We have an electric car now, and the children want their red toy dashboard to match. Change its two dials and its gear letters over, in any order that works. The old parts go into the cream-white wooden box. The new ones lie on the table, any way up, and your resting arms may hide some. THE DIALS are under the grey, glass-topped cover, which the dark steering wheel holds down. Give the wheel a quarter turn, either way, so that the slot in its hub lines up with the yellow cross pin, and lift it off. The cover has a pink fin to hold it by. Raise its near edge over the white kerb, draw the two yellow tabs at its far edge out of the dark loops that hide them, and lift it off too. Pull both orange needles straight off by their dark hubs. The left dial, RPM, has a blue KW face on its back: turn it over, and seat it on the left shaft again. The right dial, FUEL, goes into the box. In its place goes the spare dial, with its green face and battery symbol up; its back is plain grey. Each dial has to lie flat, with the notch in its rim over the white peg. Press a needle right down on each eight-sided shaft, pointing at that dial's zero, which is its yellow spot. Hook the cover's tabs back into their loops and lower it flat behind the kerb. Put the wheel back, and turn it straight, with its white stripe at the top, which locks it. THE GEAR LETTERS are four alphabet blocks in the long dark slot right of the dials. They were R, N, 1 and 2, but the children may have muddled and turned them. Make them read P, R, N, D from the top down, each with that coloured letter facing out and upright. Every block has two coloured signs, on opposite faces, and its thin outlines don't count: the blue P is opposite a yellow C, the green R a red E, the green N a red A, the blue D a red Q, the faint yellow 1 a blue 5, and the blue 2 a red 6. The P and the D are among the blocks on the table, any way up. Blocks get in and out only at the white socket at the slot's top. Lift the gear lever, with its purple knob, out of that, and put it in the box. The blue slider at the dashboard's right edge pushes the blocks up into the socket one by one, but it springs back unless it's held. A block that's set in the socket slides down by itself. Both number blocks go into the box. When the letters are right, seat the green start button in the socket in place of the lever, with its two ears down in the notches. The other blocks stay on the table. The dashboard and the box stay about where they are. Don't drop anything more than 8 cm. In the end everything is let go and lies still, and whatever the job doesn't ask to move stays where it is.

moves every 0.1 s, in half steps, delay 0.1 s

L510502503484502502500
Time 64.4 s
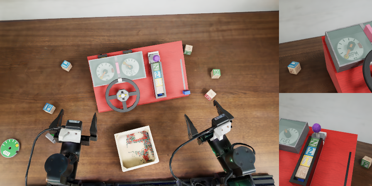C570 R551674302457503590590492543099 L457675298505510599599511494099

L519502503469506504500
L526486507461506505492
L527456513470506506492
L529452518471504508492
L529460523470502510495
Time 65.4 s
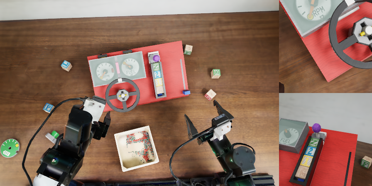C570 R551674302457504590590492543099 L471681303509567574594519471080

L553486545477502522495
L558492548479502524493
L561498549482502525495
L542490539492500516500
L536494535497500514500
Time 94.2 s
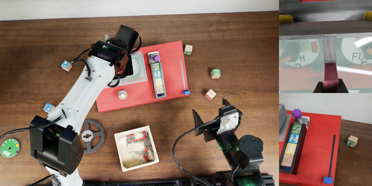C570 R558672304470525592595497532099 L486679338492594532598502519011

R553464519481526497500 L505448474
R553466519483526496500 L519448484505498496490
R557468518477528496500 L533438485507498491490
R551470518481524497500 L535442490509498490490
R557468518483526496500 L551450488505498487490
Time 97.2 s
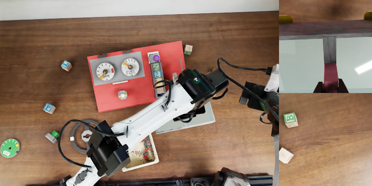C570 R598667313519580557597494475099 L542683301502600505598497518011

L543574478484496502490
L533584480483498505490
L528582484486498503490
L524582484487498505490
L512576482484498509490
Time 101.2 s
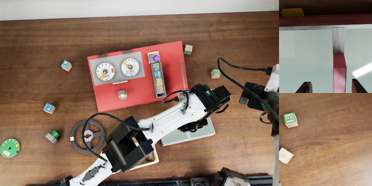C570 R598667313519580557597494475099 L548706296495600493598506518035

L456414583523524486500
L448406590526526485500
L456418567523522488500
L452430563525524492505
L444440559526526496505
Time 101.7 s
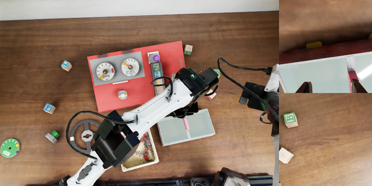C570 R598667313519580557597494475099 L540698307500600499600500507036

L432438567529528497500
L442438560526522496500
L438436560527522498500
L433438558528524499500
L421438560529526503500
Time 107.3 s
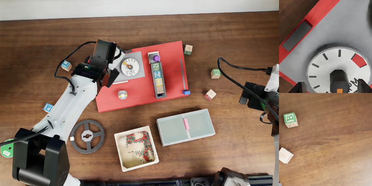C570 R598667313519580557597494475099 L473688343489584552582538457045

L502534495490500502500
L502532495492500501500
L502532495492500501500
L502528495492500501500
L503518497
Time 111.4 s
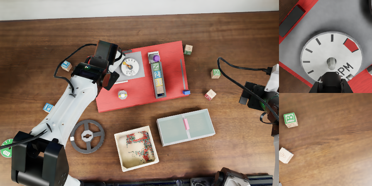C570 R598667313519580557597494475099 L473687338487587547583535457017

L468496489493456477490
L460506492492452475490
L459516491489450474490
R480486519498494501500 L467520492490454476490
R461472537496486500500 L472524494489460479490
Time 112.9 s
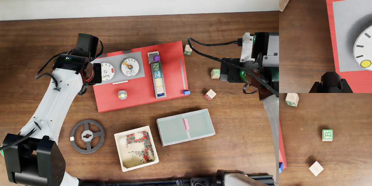C570 R578659332507584555600492499095 L459685335485594532598511515017

R447498535497492497500 L481538490486474486490
R439498536496490495500 L481538490486472486490
R423500544498488494500 L477540490484470487490
R442504532498492496500 L481538490487476488490
R441506526498492494500 L482538492487474488490
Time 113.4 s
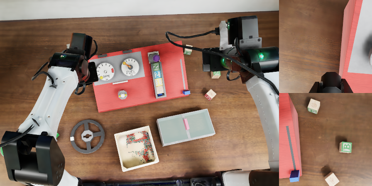C570 R565659340503585553599490510095 L456687334486595527595506531017

R435504526498492494500 L480540489486472486490
R420506532498488494500 L478542488484468487490
R439510525497492497500 L480540489485474489490
R439512520498492494500 L483540490487474488490
R430512520498492494500 L480540489486472486490
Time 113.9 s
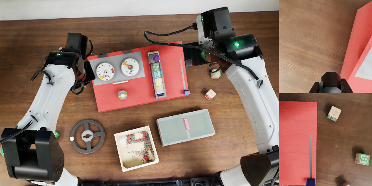C570 R552661346500586551597489519095 L453689333486597522589502545017

R413514520500488494500 L477540486484468487490
R435514516498492496500 L480540489485474489490
R437516510498494494500 L482540488487474488490
R431514511500494494500 L481540486486472486490
R414520511500490494500 L479542485484468487490
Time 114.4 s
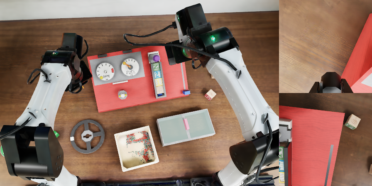C570 R538664349498587549595487528095 L449691332488598518581499559017

R431522506498492494500 L483542485485472489490
R436522502500494494495 L484540487485472489490
R430520503500492494495 L481540486485470489490
R414524501500490494500 L477544486484468487490
R433524499500492496500 L481542486487474488490
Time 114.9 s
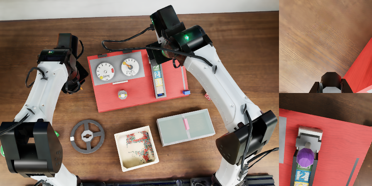C570 R523667350496587548592485536091 L446693331490599513570498572017

R435528494500494494500 L483542485487472488490
R431524494502494495500 L484544483484470487490
R415528493502490495500 L481550480482468488490
R432528491500492494500 L484546481485474489490
R433528490500494494500 L484546483485472489490
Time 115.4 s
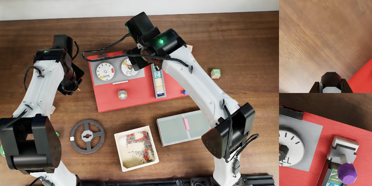C570 R508672349494588547588483544091 L443696330492599509557497582017

R432528487502494495500 L484550481484470487490
R419534481502492495500 L480556478482466488490
R433530484502492495500 L485552478483472490490
R434532486502494495500 L486558477485474489490
R433532484504494494500 L488568477484474487490
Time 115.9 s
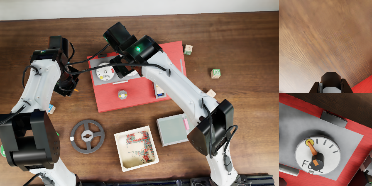C570 R495678345493589545584481551091 L440699330494600505542498591017

R422538478504492494500 L485578474482470488490
R437534478502492495500 L489576468480476489490
R444534480502494495500 L495580465481484490490
R450528484503496497500 L498580468484490492490
R450528484505496496500 L499584466481492490490
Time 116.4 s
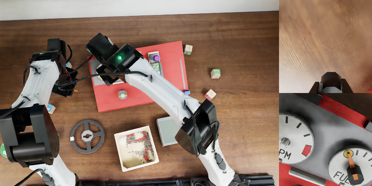C570 R484684342492589545580479556091 L438705331495600505531497595017

R453530480503496497500 L500580463479494491490
R464522486 L498568464482494492490
R472520496 L499558466484496492490
R477520501504500500500 L499552466484496492490
R477524501 L499552466484496492490
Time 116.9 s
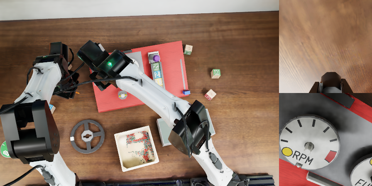C570 R478688339491589545578478559091 L438710331496600504529498596017

R480526498 L498552464483496494490
R480532493 L498552464483496494490
R478534494502498495500 L498552464483496494490
R478534494 L499552466484498492490
R483528494 L499552466484498492490
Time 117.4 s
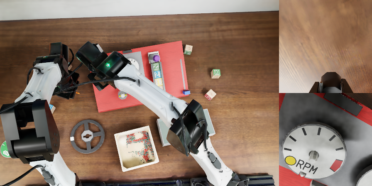C570 R476690340490589545578478559091 L438711331496600504529497596017

R484520493 L499550466484498492490
R487512495 L498550464482498492490
R487512495 L498548464483498494490
R487512495 L498548464483498494490
R487512495 L499538470487498495490
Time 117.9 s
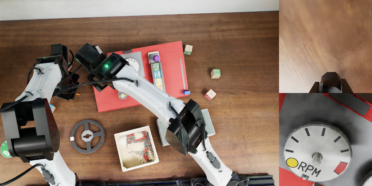C570 R475692340491589545577478559091 L438713329497600501528500596017

R490512496 L500520485494500496490
R495508498 L500506496
hold
hold
hold
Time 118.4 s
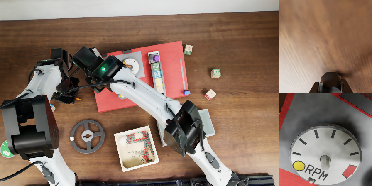C570 R474693339492588547577476559091 L438717326499600497528503596017

hold
L500502500498500501530
L500500500498500501530
L500500500500500500521
hold
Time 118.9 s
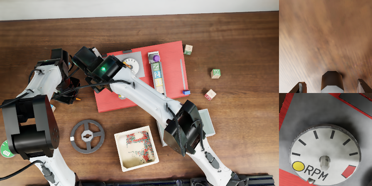C570 R474693339492588547577476559091 L438717326499600496528504596045

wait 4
L501484502
L501472502
L500458504
L499446513
R491500506502500499500 L498448522510500503500
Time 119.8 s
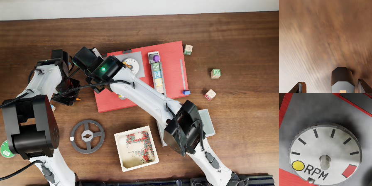C570 R474694339492588546577476559091 L438717324500600492528508596045

R486502512506500500500 L497456525512500502500
R484500513 L498462522512500502500
R486500512 L499464520512500502500
R484496515 L499466520512500502500
R485496517505500502500 L499466520512500502500
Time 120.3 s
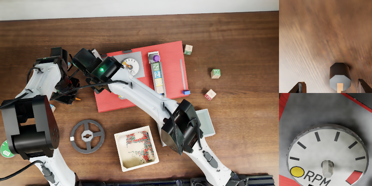C570 R473697340494588547577475559091 L438715324500600492528508596045

R488500518 L499470518510500503500
R491498515 L500482511507500501500
R495498513 L502494504
R493496516
R493494516
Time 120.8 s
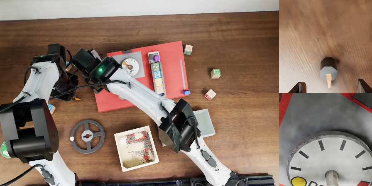C570 R472698341493588547577475559091 L438710327499600497528503596045

R495494515
R497492514
R496490512
R496486512
R497486514
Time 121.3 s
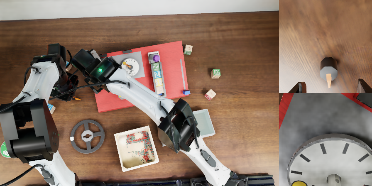C570 R472699341493588547577475559091 L438710327499600497528503596045

R496488512
R499494507
hold
hold
hold
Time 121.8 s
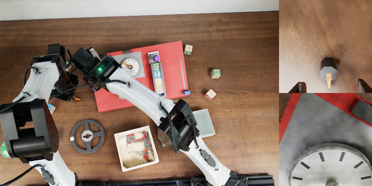C570 R471698343492587549577474558091 L438710327499600497528503596045

hold
hold
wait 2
R501500497500500500460
R502500499500500500460
R502502499500500500460
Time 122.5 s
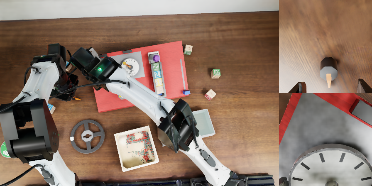C570 R470698342492587548577475559060 L438710327499600497528503596045

R512502508500502500460
R518502512503504497460
R521502515503506497465
R521502515503506497465
R521502515503506497465
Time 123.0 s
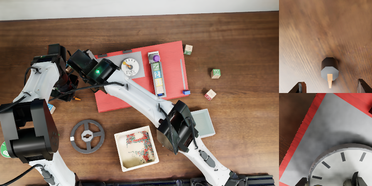C570 R468698340489587547576476561036 L438711327499600497528503596045

R521502515503506497490
R521502515503506497490
R521502515500506496490
R521502513500506496490
R519502514500506496490
R519502514500506496490
R517500515503504497490
R517500515503504497490
R519502514500506496490
R519502514500506496490
R519502514501506497490
R517500515503504497490
R519502514500504496490
R519502514500506496540
R519502514500506496540
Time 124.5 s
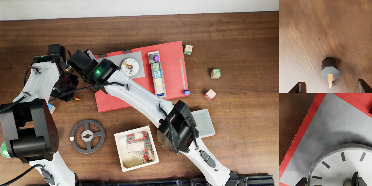C570 R468698340489587548576476561040 L438711326499600497528503596045

R515502511501504497540
R489500494501498502516
R485502489501496502510
R481502486
R481502484497494503500
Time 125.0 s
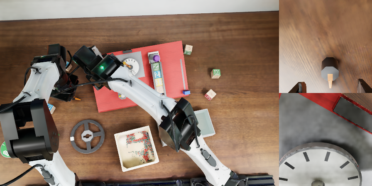C570 R473698344494587550578473557089 L438711326499600497528503596045

R480502482497494503500
R481502484497494503500
R481502484497494503500
R484502487497496503500
R487502488
R487502488
R487502488
R490502491
R493500494
hold
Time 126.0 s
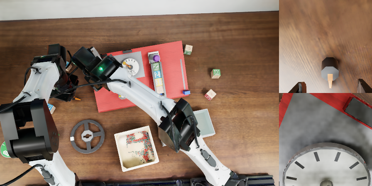C570 R472698343493587549577474558089 L438711326499600497528503596045

hold
hold
R499502503497500499500
R498506505
R498504505
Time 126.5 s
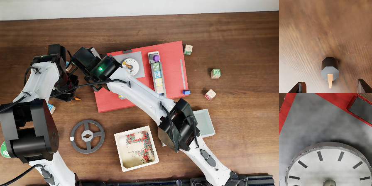C570 R471698343492587548577474559089 L438711326499600497528503596045

R500498504
R500490506
R500490506
R500490506
R502494504
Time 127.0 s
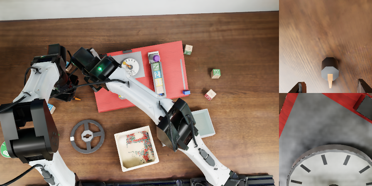C570 R471699343493588547577475559089 L438711326499600497528503596045

R502498504
R503500503
R502498504
hold
R501500502499500498460
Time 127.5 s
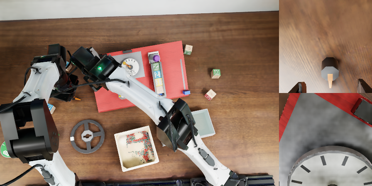C570 R471699343492588547577475559089 L438711326499600497528503596045

R503500501499500498460
R501500502500500500460
R500502500500500500460
R500502500500500500460
R500502500500500500460
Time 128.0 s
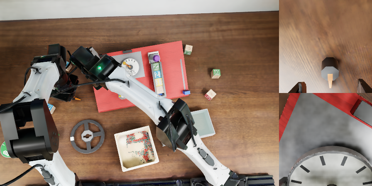C570 R471698343493588547577475559067 L438711326499600497528503596045

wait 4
R501488491
R501472482
R502454480499502507490
R499434477497502514490
R490430487495502530490
R483426496492502544490
R481424501489500558490
R473418507487500568490
R471414509486504573490 L509472507507498495500
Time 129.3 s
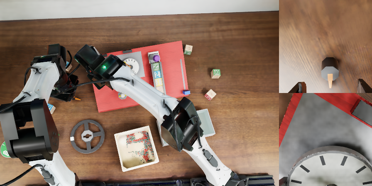C570 R471698343485588545576481563067 L438711326499600497528503596045

R471410514484504578490 L516442513511496491500
R473408513480506579490 L522420521518496491500
R479398506478502584490 L533416545532494483500
R485390506476500590490 L546418559540492477500
R494378502478492593490 L559430560542492470507
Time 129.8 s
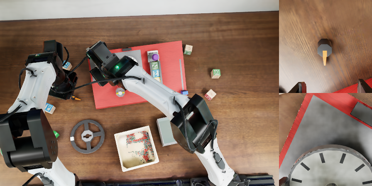C570 R469696346464582545576498565067 L440701327505600505525494597045

R501368497478486593490 L565438560542494466507
R515358490482482589490 L571448551538498461507
R518378458489472574464 L574458539533500459500
R521410431496466558474 L577460531530504457506
R533428426497464551493 L579458528530506457500
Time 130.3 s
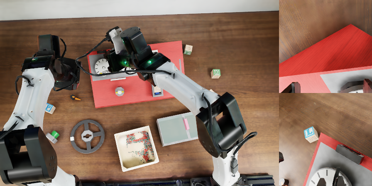C570 R472679350425554539562537569003 L450689339523591535517461590056

R500500500500500500500 L500500500500500500500
R500500500500500500500 L500500500500500500500
R493494505 L495500509
R500490494504498505500 L499494518507500501500
R502496488 L497500510
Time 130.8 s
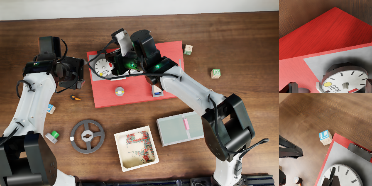C570 R474677348419546535555542572000 L454687340530586541514454588059

R503494490 L497500510
R501494491 L497500510
R501494491 L497500510
R501492491 L497500508
R501488493 L499500507
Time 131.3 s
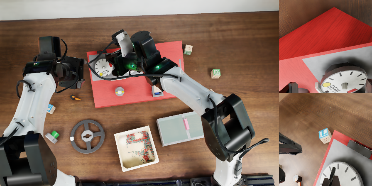C570 R474678348419547535555542572000 L454686340530586541514453587059

R500486494 L498502505
R498482496 L498500505
R499482498 L500502504
R499484498 L500502504
R499488498 L500502504
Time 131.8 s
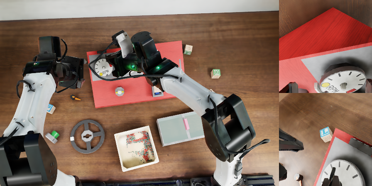C570 R474678347419547534555542572000 L454686340530586542514453587059

R500494500 L497502503
L497500503
hold
hold
hold
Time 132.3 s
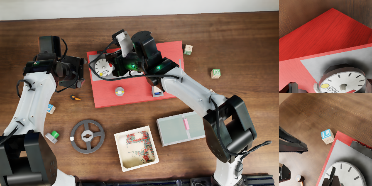C570 R474677347418546535554542573000 L454686341530586542514453587059

hold
hold
L490478485506506509527
L478456468509512518527
L476446462512514519512
R498508496495508489514 L466430458519516527500
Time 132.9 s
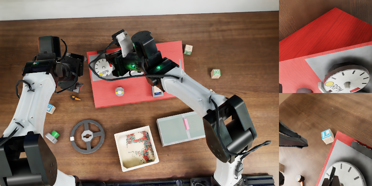C570 R474677347418546535554542573000 L454685339528587541519453587085

R498514490491518478514 L461430451522518532500
R492516490492526471529 L459438441520522539500
R483498505501532470519 L458450433517522541500
R486494512506534467525 L459466426511522543500
R492506516507538465517 L459476426507522545500
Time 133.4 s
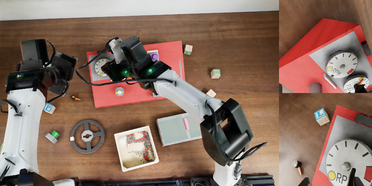C570 R472682341430562536566538565036 L448670331517584551538446575085

R497524514508538460524 L462482427506524547500
R501538513507538458516 L460484428506522547500
R505544511510538455524 L461490425504522548500
R508538510512536456518 L462496427504520546500
R509526516512528467508 L472506442499516535500
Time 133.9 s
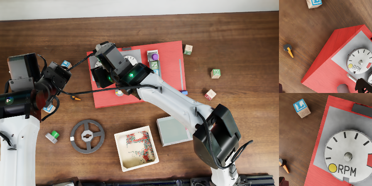C570 R470683338454575547582517554077 L442662320502582558562454563085

R509520518515526472509 L475518450497512529500
R511520517513524473509 L479530453496510528500
R509522511513522473505 L479532453495510526500
R504524509512518476500 L480522461498508522500
R504526516510516481500 L484516472498504516500
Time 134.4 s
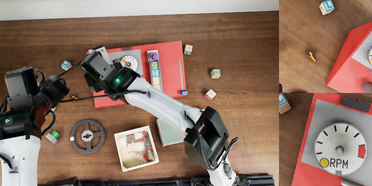C570 R470684337471577556589500546089 L438663312492580559574465557085

R505530522508514484500 L490516480497502510500
R505534524507514484500 L493516483498500505500
R502536521507512484500 L494518485
R499536520507510484500 L494516485
R500532515505508487500 L494514485
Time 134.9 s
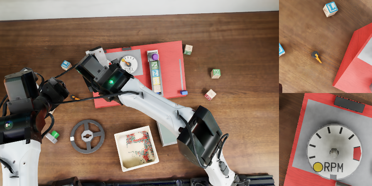C570 R470687339478577560591493542089 L437664311490580559577469556085

R501526513504508488500 L497510488
R502522510503506490500 L500506494
R500520511503506492500 L498504496
R501520508501506493500
R501522508501506493500
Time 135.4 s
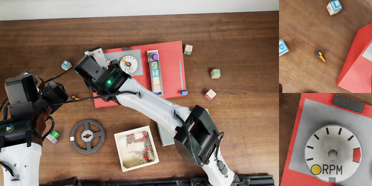C570 R470688340481577561591490541089 L437665310489580559577470556085

R502520506501504493500
R502512504
R501502502
hold
hold
